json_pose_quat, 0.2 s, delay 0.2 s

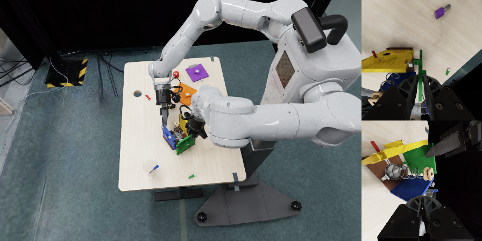R 463 -59 139, 0 82 -57, -1 57 82, 0. L 350 7 118, 23 13 -97, -49 87 0, 8. Camera 428 470 1071, -4 -50 -86, -100 9 0
{"right": {"position": [0.463, -0.059, 0.139], "rotation": [0.002, -0.005, 0.887, 0.461], "gripper": 0.000}, "left": {"position": [0.350, 0.007, 0.118], "rotation": [0.127, -0.252, 0.959, 0.033], "gripper": 0.008}}

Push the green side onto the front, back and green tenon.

{"right": {"position": [0.461, -0.059, 0.137], "rotation": [0.000, -0.006, 0.889, 0.459]}, "left": {"position": [0.351, 0.002, 0.117], "rotation": [0.125, -0.251, 0.959, 0.032], "gripper": 0.000}}
